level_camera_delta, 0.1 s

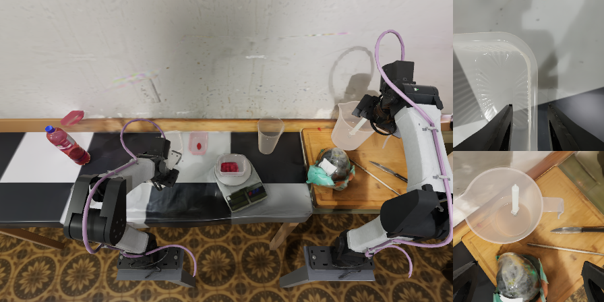R 458 590 474, 37 83 41, 76 -1 -65, 89. L -243 848 407, -4 96 29, 93 14 -34, 30. Camera 883, -1 85 53, 100 2 0

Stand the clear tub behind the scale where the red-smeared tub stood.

R500500500500500500501 L501503504501500500490
